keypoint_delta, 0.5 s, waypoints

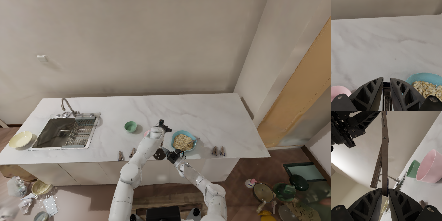R -47 1118 672, -72 -19 66, 14 90 42, 7. L -24 1034 814, 21 60 77, 97 -6 -23, 9. Camera 1250, -1 72 69, 100 2 0

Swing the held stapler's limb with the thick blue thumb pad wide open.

R500500500501507503499493497 L495497489514497498484499505
